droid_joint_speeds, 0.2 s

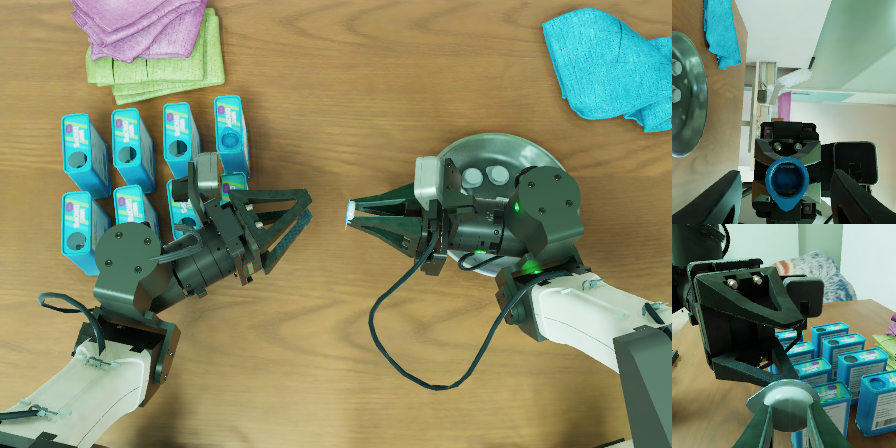R joints 17 94 31 62 -68 1, 283 -5 214, 11 99 -2, 99 -11 -3, 16. L joints -13 77 17 58 47 -90, 289 60 215, 50 -87 -3, 3 -1 100, 43. Camera 28 38 915, 33 -2 -94, 0 -100 2

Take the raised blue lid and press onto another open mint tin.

[0.02, 0.00, -0.02, 0.02, 0.05, 0.00, 1.00, 0.01, 0.01, -0.01, 0.02, 0.01, 0.00, 0.52]
